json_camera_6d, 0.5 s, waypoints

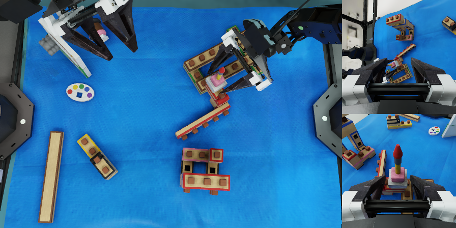R 118 -82 714, -75 55 36, -52 -83 19, 53. L -89 -107 482, 46 74 50, -83 14 55, 51. Camera 770, 1 -23 -97
{"right": {"position": [0.118, -0.082, 0.714], "rotation": [-0.401, 0.047, -0.915, -0.520, -0.834, 0.185], "gripper": 0.053}, "left": {"position": [-0.089, -0.107, 0.482], "rotation": [-0.332, 0.660, -0.674, -0.826, 0.141, 0.545], "gripper": 0.051}}

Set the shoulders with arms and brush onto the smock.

{"right": {"position": [0.118, -0.086, 0.715], "rotation": [-0.403, 0.052, -0.914, -0.515, -0.838, 0.179], "gripper": 0.054}, "left": {"position": [-0.071, -0.099, 0.489], "rotation": [-0.292, 0.637, -0.713, -0.819, 0.219, 0.531], "gripper": 0.058}}
